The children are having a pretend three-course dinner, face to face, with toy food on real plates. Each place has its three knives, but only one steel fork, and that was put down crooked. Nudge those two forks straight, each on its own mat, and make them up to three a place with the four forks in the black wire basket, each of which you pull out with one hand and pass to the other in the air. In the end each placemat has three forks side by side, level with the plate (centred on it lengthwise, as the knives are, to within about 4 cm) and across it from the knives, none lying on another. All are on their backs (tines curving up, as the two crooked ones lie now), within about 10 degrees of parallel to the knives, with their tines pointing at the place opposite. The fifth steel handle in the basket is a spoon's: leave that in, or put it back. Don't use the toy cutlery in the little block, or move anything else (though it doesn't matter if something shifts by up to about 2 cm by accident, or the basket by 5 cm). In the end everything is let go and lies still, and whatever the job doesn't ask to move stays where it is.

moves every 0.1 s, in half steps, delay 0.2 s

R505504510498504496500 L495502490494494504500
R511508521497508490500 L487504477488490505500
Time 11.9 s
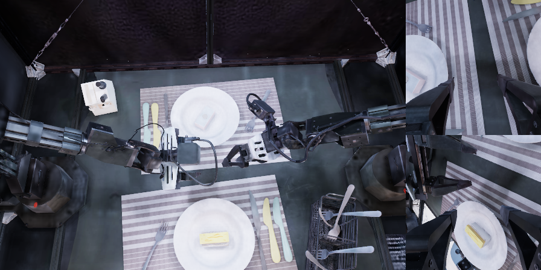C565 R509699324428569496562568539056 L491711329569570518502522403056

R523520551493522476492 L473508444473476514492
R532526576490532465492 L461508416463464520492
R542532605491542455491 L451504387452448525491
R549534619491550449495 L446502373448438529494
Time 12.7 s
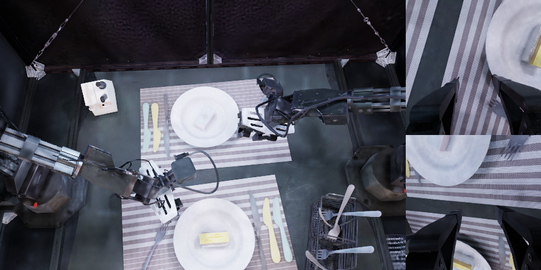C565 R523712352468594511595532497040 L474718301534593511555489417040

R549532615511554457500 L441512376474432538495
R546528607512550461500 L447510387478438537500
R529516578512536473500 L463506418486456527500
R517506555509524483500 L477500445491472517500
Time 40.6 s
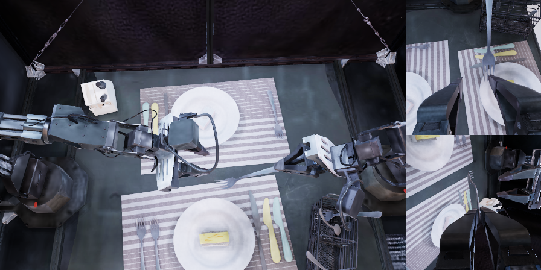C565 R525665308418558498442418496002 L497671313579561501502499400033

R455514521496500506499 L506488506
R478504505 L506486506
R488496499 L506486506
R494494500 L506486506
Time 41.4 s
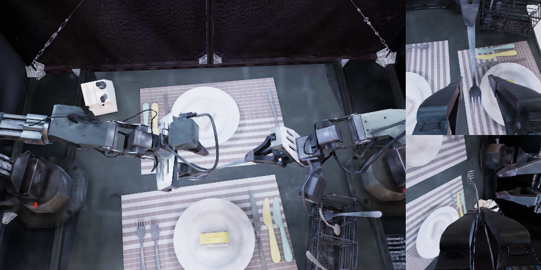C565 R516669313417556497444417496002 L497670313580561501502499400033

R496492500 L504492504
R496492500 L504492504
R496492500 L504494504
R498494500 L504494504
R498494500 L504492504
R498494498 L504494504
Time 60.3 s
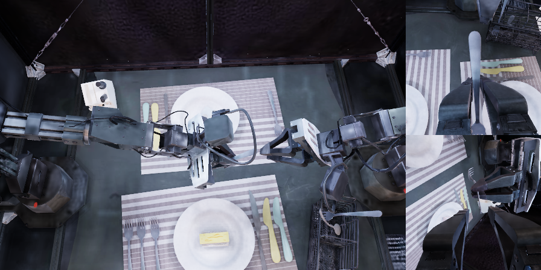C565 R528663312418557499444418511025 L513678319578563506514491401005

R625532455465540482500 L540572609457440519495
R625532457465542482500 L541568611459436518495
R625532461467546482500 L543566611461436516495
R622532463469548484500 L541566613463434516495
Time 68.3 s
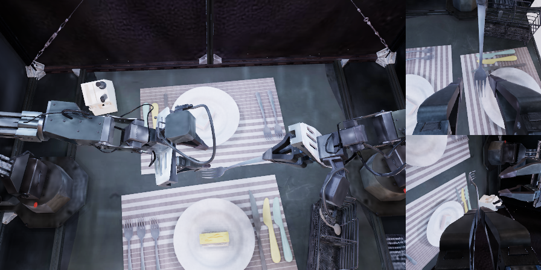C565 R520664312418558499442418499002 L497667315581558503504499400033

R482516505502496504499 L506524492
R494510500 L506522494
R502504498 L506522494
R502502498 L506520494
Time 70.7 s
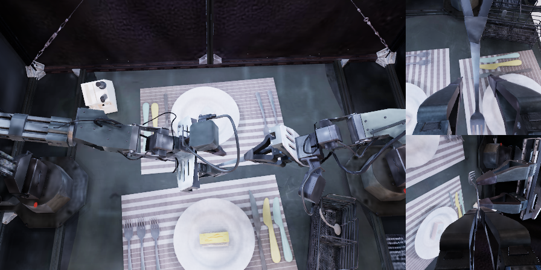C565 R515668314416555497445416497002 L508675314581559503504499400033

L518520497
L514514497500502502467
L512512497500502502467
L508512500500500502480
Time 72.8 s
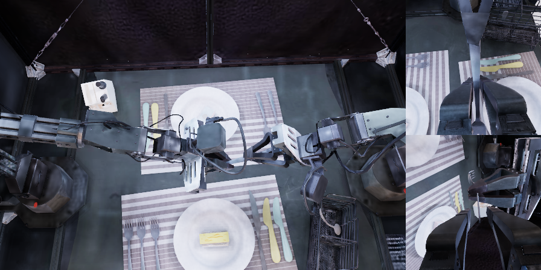C565 R517667314416555498445416497020 L510677314581559502503500400004

R574468498 L506510498
R562478498 L502510500
R548486501 L500514500
R526498500 L499526516492492506497
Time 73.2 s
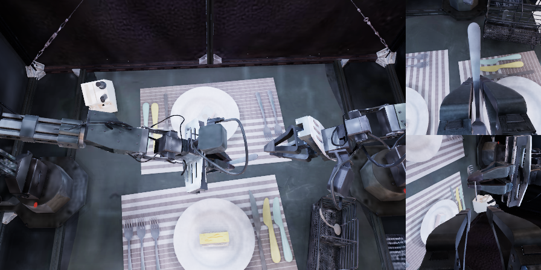C565 R528660315416554498446416497020 L510677314581559502503500400004

R510504497 L498542530483484511497
R502506496 L506562562473466520497
R500508496 L515572587462454528497
R500506496 L526574604458444530497
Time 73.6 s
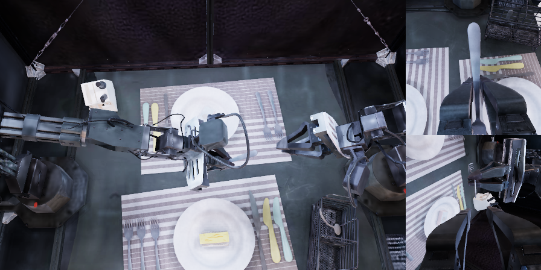C565 R531659315416554498446416497020 L510681319578563505513491401004

R500508496 L531570614456436527497
R500508496 L531572614460434528497
R500506496 L531572612462432528497
R500506496 L531572614466430526497
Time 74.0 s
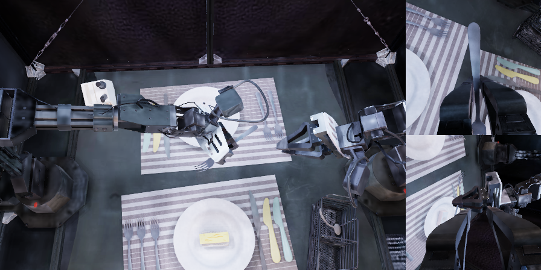C565 R532659315416554498446416497020 L515693338562577513551472418004

R500506498 L531568614470428524497
R500506498 L529568616475426523497
R500506496 L529568614479426521497
R500506498 L527568612483428519497
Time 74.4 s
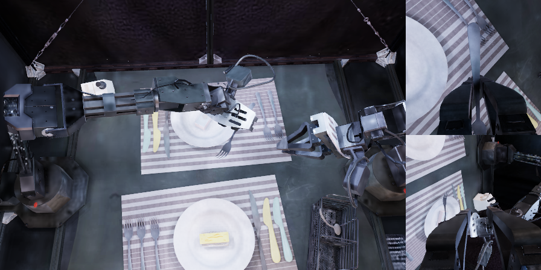C565 R532659315416554498446416497020 L521705357542588520585469457004

R500506498 L526564610487428517497
R500506496 L521556587491442513497
R500506498 L518548567495456510497
R500506498 L512534539498476506497
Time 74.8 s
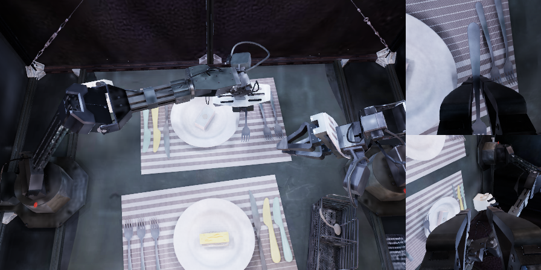C565 R532659315416554498446416497020 L525718376522594526597477500004

R500506496 L505520520500490504497
R500506498 L502506508
R500506498
R500506498 L500496504
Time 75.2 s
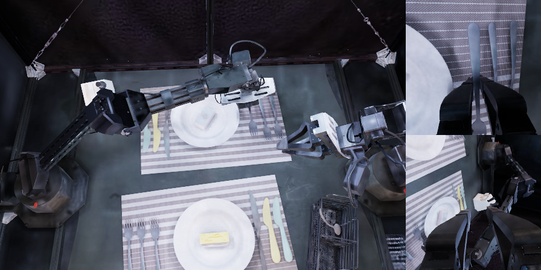C565 R532659315416554498446416497020 L527723380517595527597480510004

R500506496 L498496504
R500506498 L500496502
R500506496 L498496502
R500506498 L498498502
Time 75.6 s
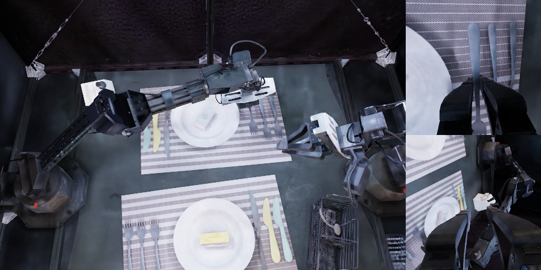C565 R532659315416554498446416497020 L527723380517595527597480510004

R500506498 L498494502
R500506498 L498496502
R500506498 L498494504
R500506498 L498494502
R500504496 L498494502
R500506498 L496496504
R500506498 L498496502
L498494502
R500504498 L498496502
L498496502
L498494504
L500494500
R500504498 L498496502
L500496500
L502502502
L502510504
L508528504
L516542505498502500497
L516548507
L514548505
L508536504
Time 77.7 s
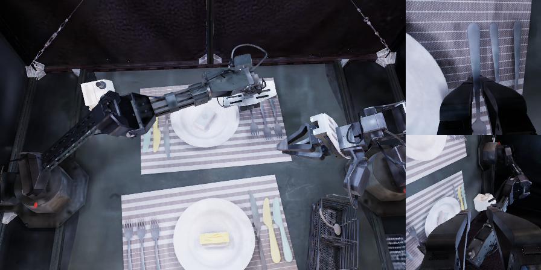C565 R532659314416554497446416497020 L529730381516595526598480510004

L504526504
L502514504
L500510504
L496510504
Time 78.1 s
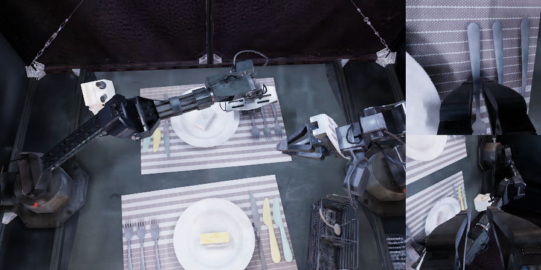C565 R532659314416555497446416497020 L531735381518595526597479509004

L496508502
L496508502498500502515
L496508502498500500515
L494510504498500502511
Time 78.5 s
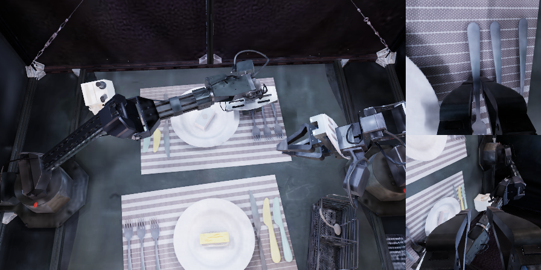C565 R532659314416555497445416497020 L531735381518595526597479509006

L490512501
L490512503
L490512503
L490512503
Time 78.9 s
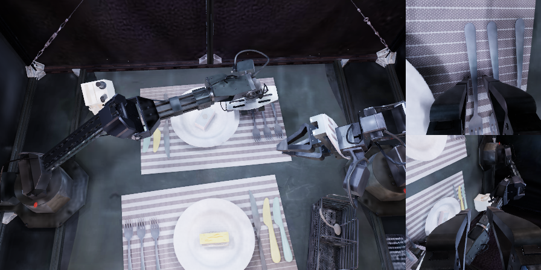C565 R532659314416555497445416497020 L532734381519594526597478509017

L490512501
L490514501
L490506503
L490504501
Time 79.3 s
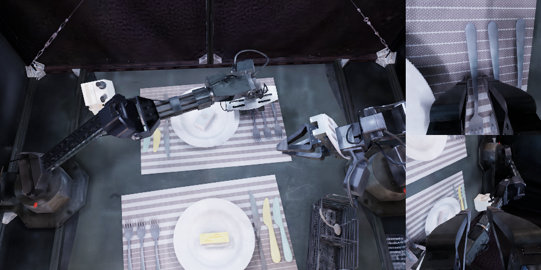C565 R532659314416555497445416497020 L531734381519595526597478509017

L490484501
L490460501
L484428493
L481402483
L464378462
L451372445
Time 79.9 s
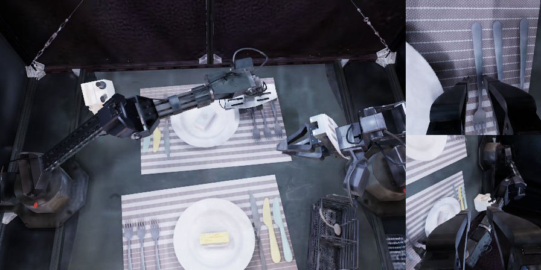C565 R532659314416555497445416497020 L528728380515596525598481511017

L438388426
L431408412
L427436410
L427458415
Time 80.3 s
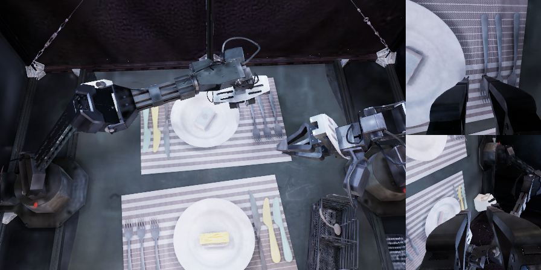C565 R532659314416555497445416497020 L518710371516595525597481511017

L444476437
L459488453
L477494475
L489496485
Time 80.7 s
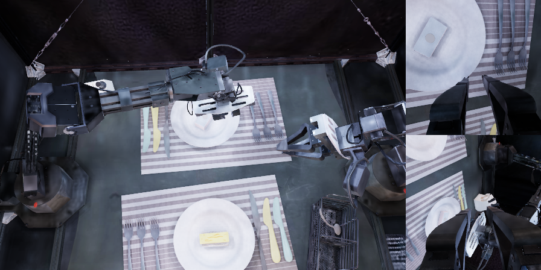C565 R532659314416555497445416497020 L509705360517595525597480510017

L495496490
L496494492
L496494492
L496496492
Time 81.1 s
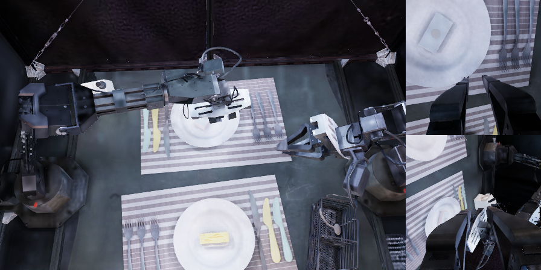C565 R532659314416555497445416497020 L508706360517595525597480510017

L496494492
L496494492
L496494492
L496496492
L496496492
L496496492
L498496494
L500496494
L500498496
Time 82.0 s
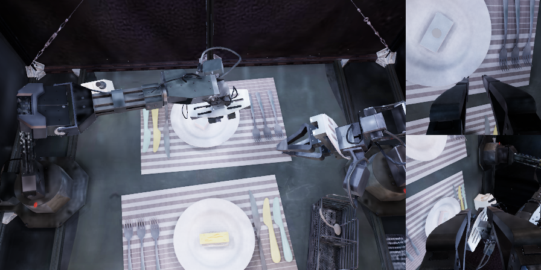C565 R532659314416555497445416497020 L507705359517595526597480510017

hold
hold
hold
hold
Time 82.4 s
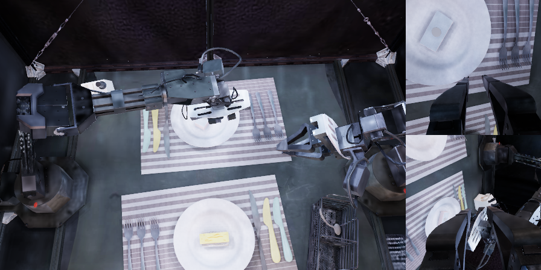C565 R532659314416555497445416497020 L507705359517595526598480510017

hold
hold
hold
hold
